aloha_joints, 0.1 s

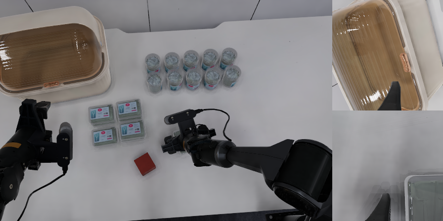R joints 50 117 -54 -58 21 89, 291 -47 23, 39 10 -91, 23 -97 -1, 84. L joints -3 59 -38 -1 26 102, 300 293 262, 73 -4 -68, -66 22 -72, 72. Camera 85 28 845, 34 -3 -94, -9 -100 0
[-0.050, 1.022, -0.663, -0.016, 0.453, 1.776, 0.72, 0.872, 2.040, -0.942, -1.004, 0.362, 1.550, 0.85]

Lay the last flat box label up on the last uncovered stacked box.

[-0.050, 1.022, -0.663, -0.016, 0.453, 1.776, 0.79, 0.872, 2.041, -0.942, -1.005, 0.362, 1.551, 0.79]
